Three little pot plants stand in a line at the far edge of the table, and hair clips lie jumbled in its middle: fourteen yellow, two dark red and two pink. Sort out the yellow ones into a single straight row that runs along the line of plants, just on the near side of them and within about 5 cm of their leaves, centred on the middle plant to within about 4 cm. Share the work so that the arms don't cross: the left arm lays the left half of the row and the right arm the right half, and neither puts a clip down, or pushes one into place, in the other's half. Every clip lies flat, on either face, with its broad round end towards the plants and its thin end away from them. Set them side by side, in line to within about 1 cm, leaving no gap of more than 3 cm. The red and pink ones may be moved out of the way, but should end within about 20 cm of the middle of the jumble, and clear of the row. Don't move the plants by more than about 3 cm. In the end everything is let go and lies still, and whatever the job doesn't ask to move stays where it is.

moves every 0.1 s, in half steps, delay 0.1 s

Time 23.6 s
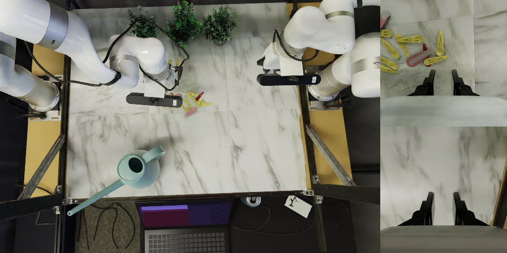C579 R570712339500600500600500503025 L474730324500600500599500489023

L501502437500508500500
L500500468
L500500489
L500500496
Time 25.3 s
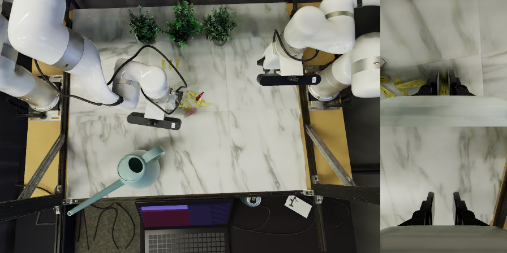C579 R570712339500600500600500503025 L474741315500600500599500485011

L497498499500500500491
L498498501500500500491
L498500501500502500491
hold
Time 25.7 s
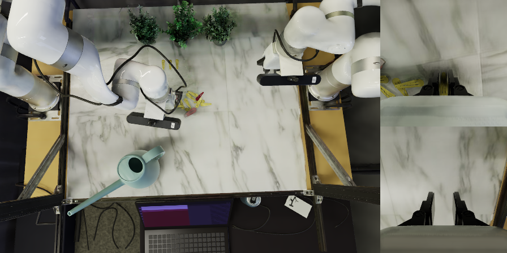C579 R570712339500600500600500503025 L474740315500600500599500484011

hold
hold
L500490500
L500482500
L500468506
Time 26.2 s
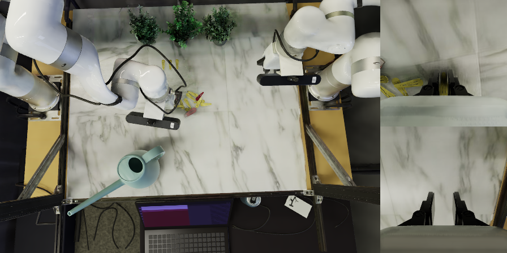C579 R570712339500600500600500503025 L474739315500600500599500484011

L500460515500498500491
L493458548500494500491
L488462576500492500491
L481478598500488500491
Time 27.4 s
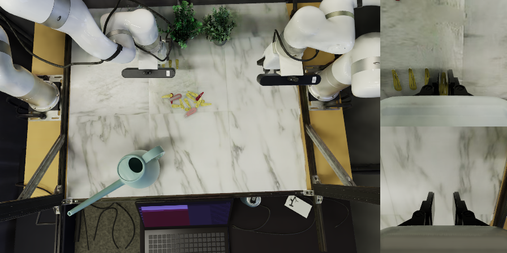C579 R570712339500600500600500503025 L466738355500600500600500500011

L498518501
L500508500500500500514
L500504500500500500508
L500500500500500500505
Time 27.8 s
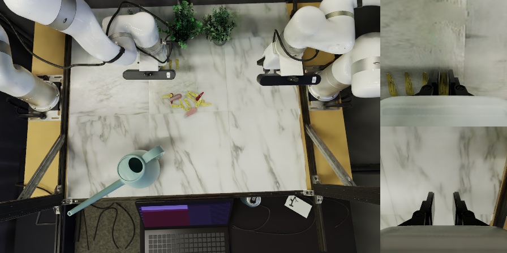C579 R570712339500600500600500503025 L466740355500600500600500500019

hold
hold
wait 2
L500492500
L500484500
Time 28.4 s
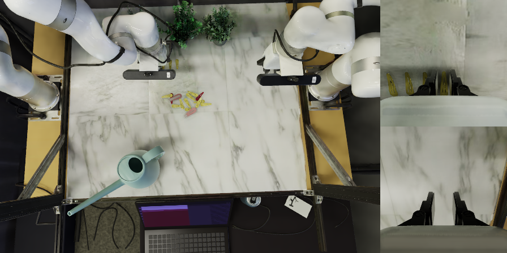C579 R570712339500600500600500503025 L466740355499600500600501500018

L502470495499508498500
L504460490499514498500
L509460468500540500506
L512464450500566500506
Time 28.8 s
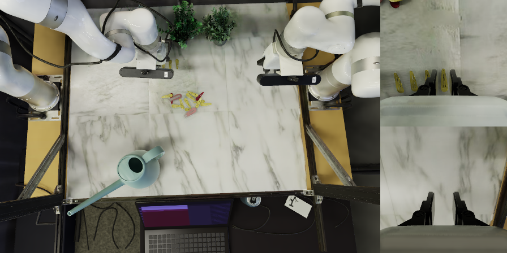C579 R570712339500600500600500503025 L466733352499600500599501483019

L517476435499582498500
L518488428499592498500
L516498422500596500500
L516500422500596500500
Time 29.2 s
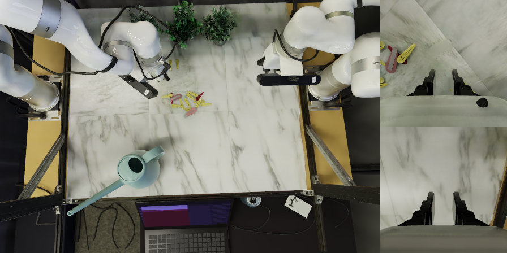C579 R570712339500600500600500503025 L470730337500600500565500424023

L514502432500584500500
L514502443500572500500
L509502464500544500500
L505502481500518500500
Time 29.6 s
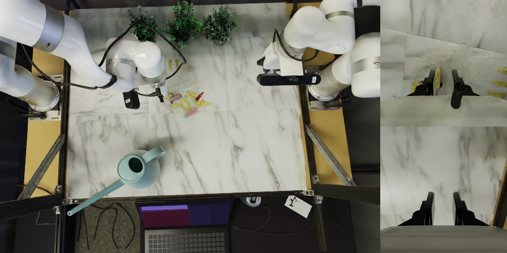C579 R570712339500600500600500503025 L472730325500600500519500402023

L501502493500508500500
hold
hold
hold
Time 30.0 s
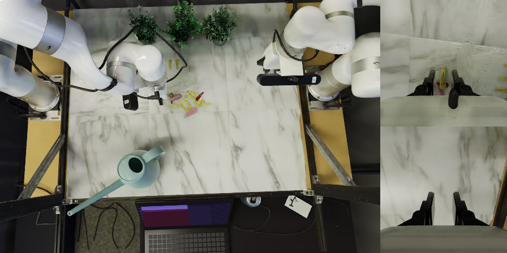C579 R570712339500600500600500503025 L472730324500600500516500401023

L500510500
L500520500
L498534501
L498542501
L497538499
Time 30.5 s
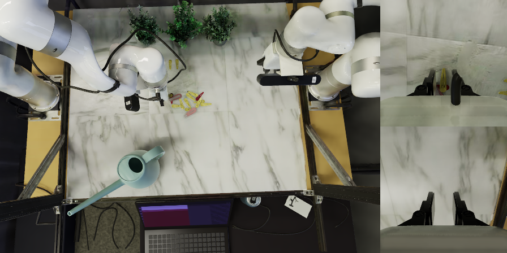C579 R570712339500600500600500503025 L473736324500600500516500401023

L497530499
L497520499
L497512499
L500506500500500500477
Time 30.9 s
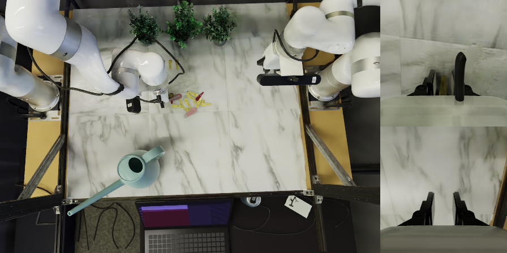C579 R570712339500600500600500503025 L473740324500600500516500401023

L500502500500500500477
L500498500500500500486
L500500500500500500492
L498498501500500500492
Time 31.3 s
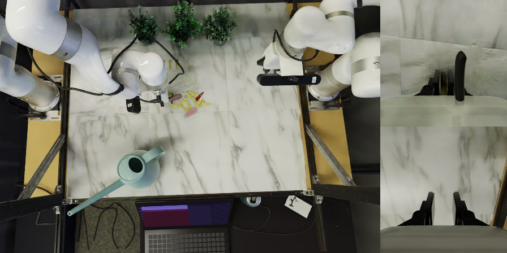C579 R570712339500600500600500503025 L473740324500600500516500401010

L498498501500500500492
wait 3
L500492500
L500484500
L500468506499492498492
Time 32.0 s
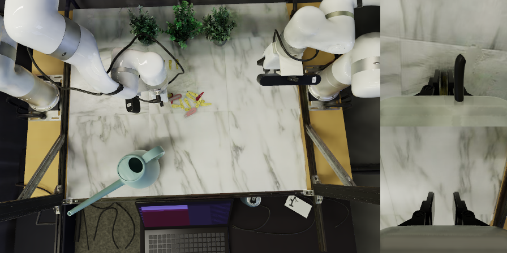C579 R570712339500600500600500503025 L472739324500600500516500401010

L496460512499484498492
L486458536502452499492
L477462555500424500492
L469478573499406498492
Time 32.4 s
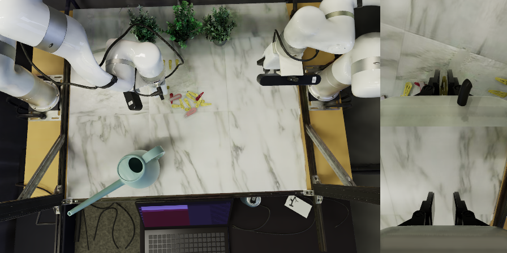C579 R570712339500600500600500503025 L469731331500600500549500413010

L464492581500394500492
L459510581501394502492
L462518578500396500492
L469528558500424500492
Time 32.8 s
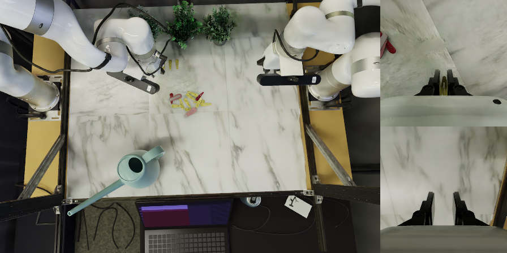C579 R570712339500600500600500503025 L462732348500600500597500477010

L478532541500448500492
L489534520498474501492
L494532507498494501492
L498524501
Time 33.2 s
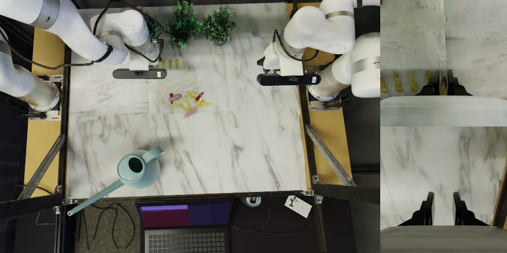C579 R570712339500600500600500503025 L460738354501600500600499499010

L498518501
L500508500501498502514
L499504498501498502507
L502500499500500500505
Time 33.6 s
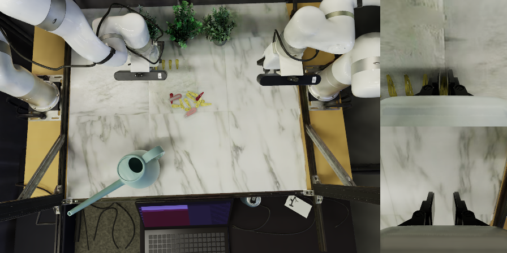C579 R570712339500600500600500503025 L459740354500600500600500500017

hold
hold
hold
L500492500
L500484500
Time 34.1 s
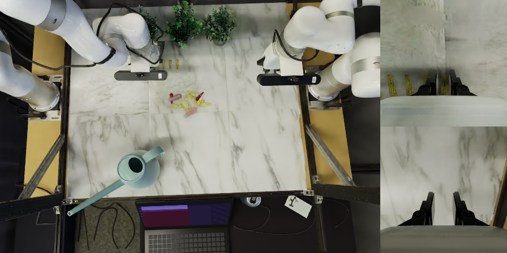C579 R570712339500600500600500503025 L459740354499600500600501500017

L511470496501494497500
L518460491499488498500
L551458471499464498506
L583460454502440499506
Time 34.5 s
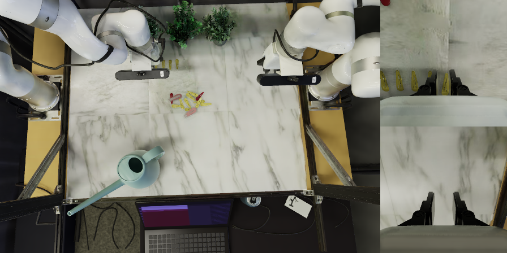C579 R570712339500600500600500503025 L463733351500600499599500517018

L607474440502426499505
L621488432501416497500
L624498428499414498500
L626500428499414498500
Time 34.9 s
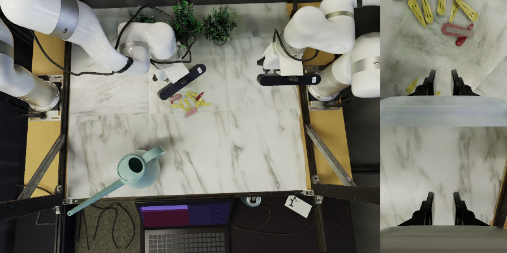C579 R570712339500600500600500503025 L486730337500600500569500572023

L628500427499414498500
L626500428500414500500
L613500437502424499500
L601500444501436497500
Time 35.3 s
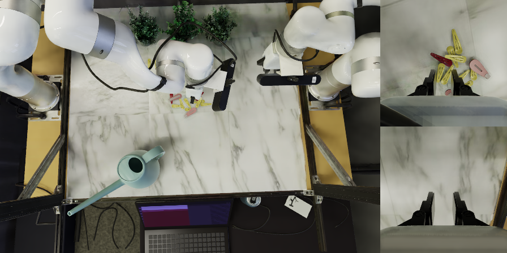C579 R570712339500600500600500503025 L510730322499600500510500599023

L566500465499462498500
L536500483499482498500
L513500495499492498500
L505500496
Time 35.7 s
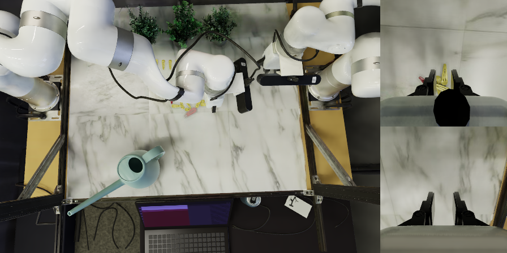C579 R570712339500600500600500503025 L519730317500600500491500600023

hold
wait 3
L500510500
L500520500
L498534501
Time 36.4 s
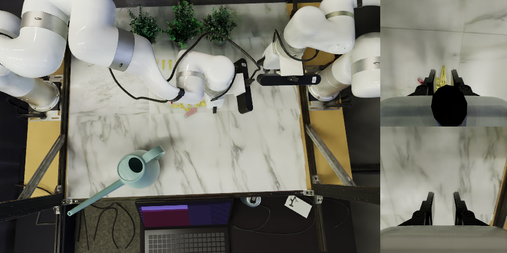C579 R570712339500600500600500503025 L519732317501600500491501600023

L498542501
L498540501
L498532501
L500518500
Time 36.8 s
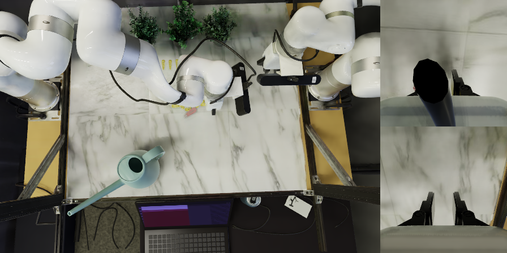C579 R570712339500600500600500503025 L519739317500600500491501600023

L500512500
L500506500502500499478
L500502500502500499478
L499500498500500500487
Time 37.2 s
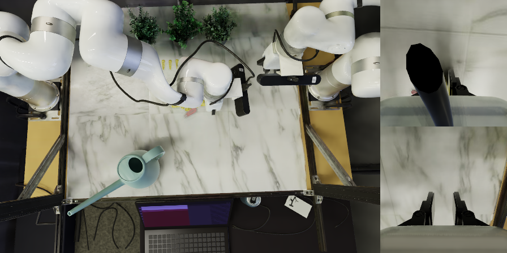C579 R570712339500600500600500503025 L519741317501600500491500600010

L500500500500500500492
L500500500500500500492
L500500500500500500492
L500492500
L500482500
L493466505500506500492
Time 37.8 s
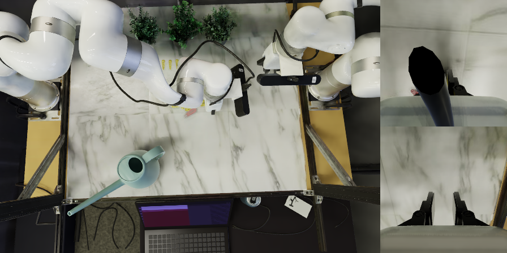C579 R570712339500600500600500503025 L519739317500600500491500600010

L485456510500512500492
L452456530500534500492
L421460545500554500492
L392476559501566502492
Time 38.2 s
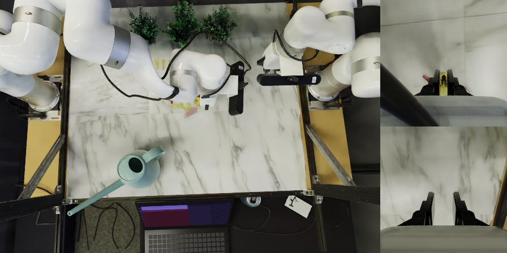C579 R570712339500600500600500503025 L510731322501600500517500598010

L379490564501576502492
L368502568501578502492
L369502566501578502492
L369502566499580503492
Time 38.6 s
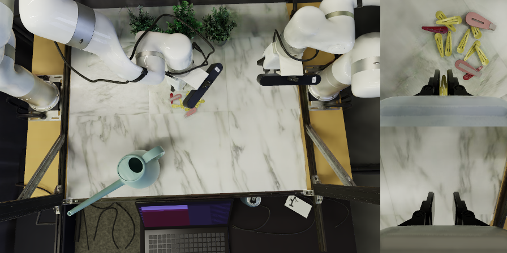C579 R570712339500600500600500503025 L486729336501600500572499570010

L372504567499580503492
L375514565501574502492
L379522559501572502492
L406528544501554502492
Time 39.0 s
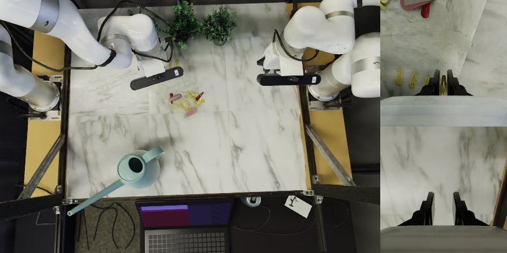C579 R570712339500600500600500503025 L461732350500600500599500516010

L435532531500534500492
L466532516500518500492
L484532504
L496524500
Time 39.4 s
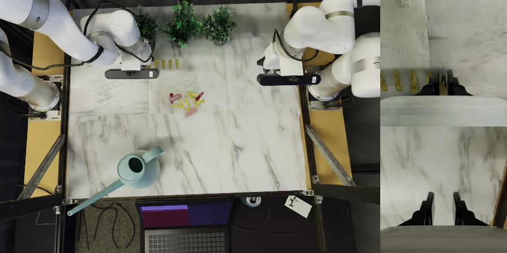C579 R570712339500600500600500503025 L453738354501600501600499500010

L496518500
L500508500498500501514
L500504500498500501507
hold
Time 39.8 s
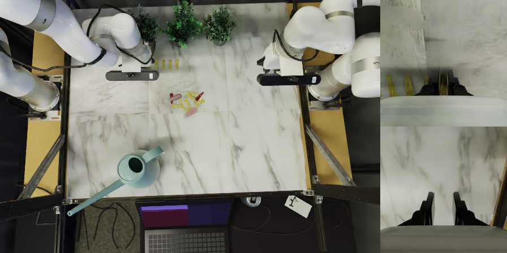C579 R570712339500600500600500503025 L452740354500600500600500500017

hold
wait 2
L500492500
L500482500
L507468497502494499500
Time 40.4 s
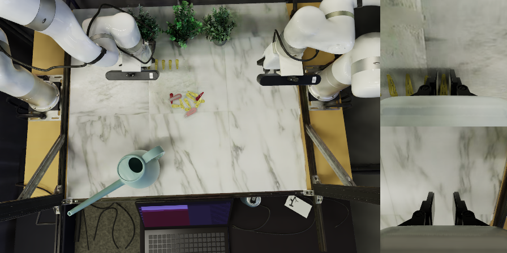C579 R570712339500600500600500503025 L452739354500600499600500500017

L513460495502486499500
L536458483500458500500
L555462471500434500500
L576474463501418497500
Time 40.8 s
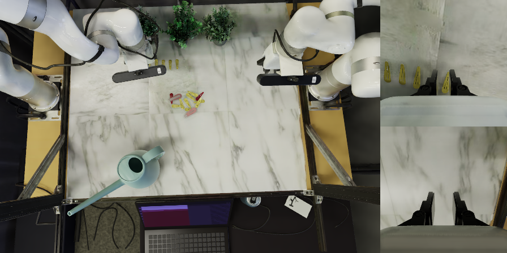C579 R570712339500600500600500503025 L458731350499600500595501532017

L582488456501406497500
L583498454500404500500
L585500455500404500500
L585500455500404500500
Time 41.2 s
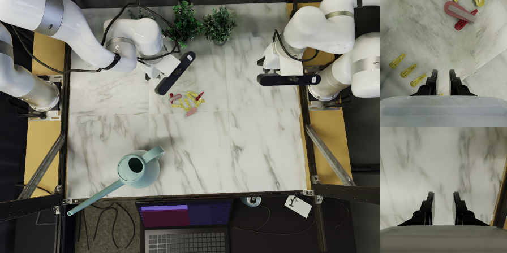C579 R570712339500600500600500503025 L475730341500600500546500589017

L585500455500404500500
L585500455502404499500
L585500455501404497500
L585500455499404498500
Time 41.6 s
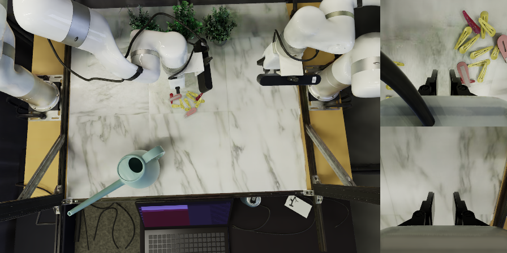C579 R570712339500600500600500503025 L492730332500600500471500596017

L585502455500404500500
L578502458502416499500
L568502464501428497500
L543500478499456498500
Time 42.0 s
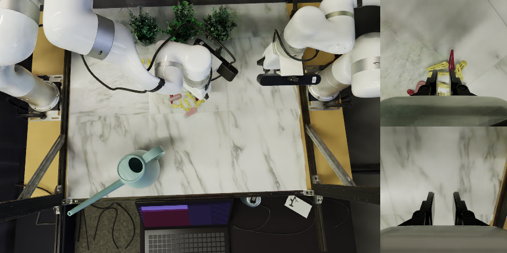C579 R570712339500600500600500503025 L507730323500600501417500556017

L522500489500482500500
L509500494500492500500
L503500497
hold
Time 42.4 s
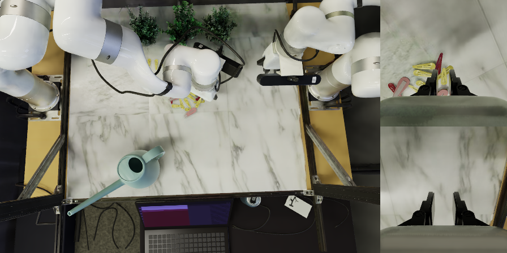C579 R570712339500600500600500503025 L510730322500600500413500549017

hold
L500508500
L500516500
L497520499
L497520499
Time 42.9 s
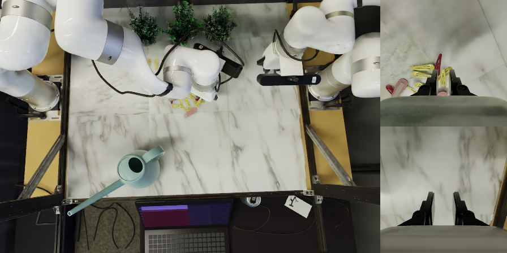C579 R570712339500600500600500503025 L510733322500600500413500549017

L500520500
L500520500
L499520498
L499518498
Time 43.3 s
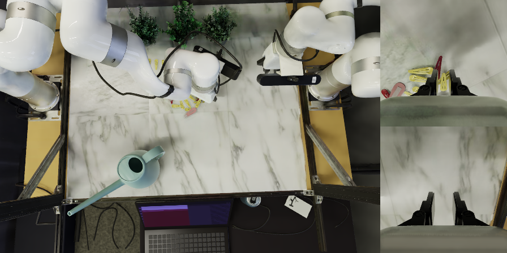C579 R570712339500600500600500503025 L510736322500600500413500549017

L497516499
L498514501
L500510500
L500508500
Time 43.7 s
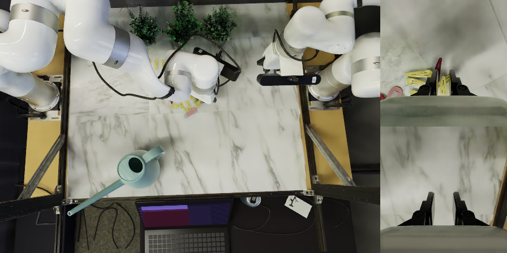C579 R570712339500600500600500503025 L510739322500600500413500549017

L500506500
L500506500
L500504500500502500484
L497504499500502500484
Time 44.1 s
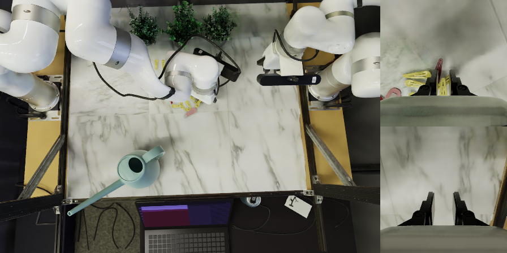C579 R570712339500600500600500503025 L510740322501600500413500550010

L497504499500500500491
L496504500501500502492
L496504500501500502492
L497504499
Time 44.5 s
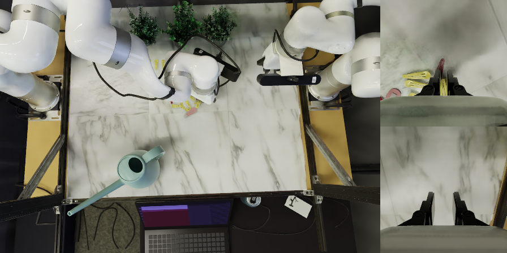C579 R570712339500600500600500503025 L510740322501600500413500550009

L497504499
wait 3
L498494501
L498486501
L493470503500508500492
L490458506499516498492
